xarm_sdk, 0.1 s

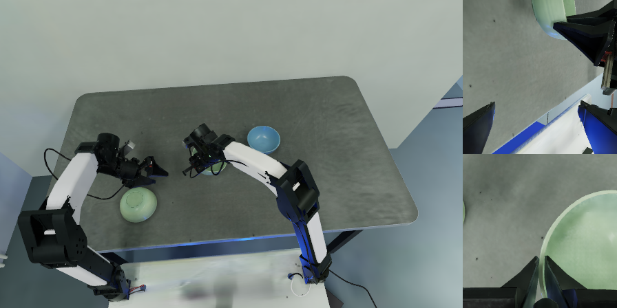R 368 50 118, 27 42 -86, 61 -77 -18, 4. L 299 168 171, 4 -73 -68, -7 -68 73, 75. Camera -132 -39 948, 54 -4 -84, -8 -100 -1
right.set_servo_cartesian([367.9, 50.3, 118.3, -168.1, -27.9, 33.0])
right.set_gripper_position(37)
left.set_servo_cartesian([299.0, 168.1, 170.9, 132.8, -4.6, -1.2])
left.set_gripper_position(721)

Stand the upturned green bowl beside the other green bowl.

right.set_servo_cartesian([363.5, 42.2, 143.5, -155.7, -28.3, 25.0])
right.set_gripper_position(0)
left.set_servo_cartesian([304.3, 144.4, 180.2, 124.0, -4.4, 1.4])
left.set_gripper_position(736)
